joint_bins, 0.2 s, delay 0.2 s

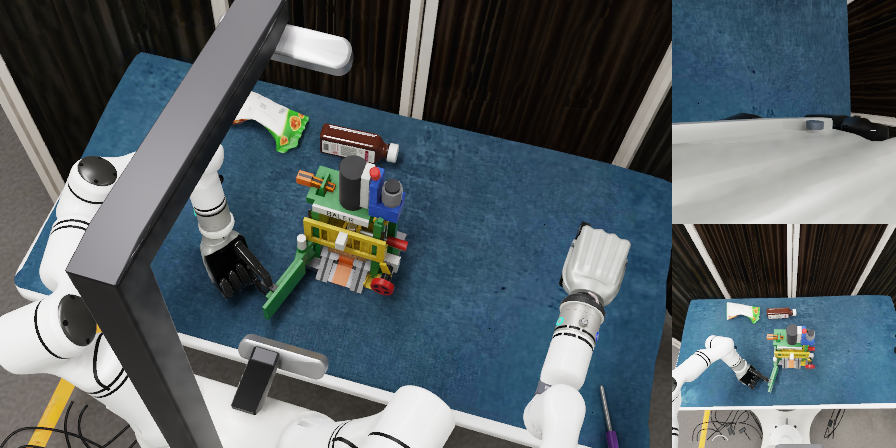R joints -17 -85 83 -117 -17 18 -97, 430 -397 281, 44 30 -85, 89 -6 44, 33, tips -14 74 140, -26 124 139, -27 81 80, -45 84 77, -63 89 72. L joints -67 -94 -34 -42 -118 68 115, 326 96 61, -27 -94 -21, 8 19 -98, 45, tips 12 72 142, 25 133 141, 30 85 81, 49 88 78, 67 93 74. Camera -295 -242 1502, 47 16 -87, 31 -95 0

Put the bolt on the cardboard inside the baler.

151 149 126 131 162 166 133 79 128 128 128 128 128 128 128 128 128 128 128 128 128 128 128 132 132 125 140 127 137 145 132 128 128 128 128 128 128 128 128 128 128 128 128 128 128 128
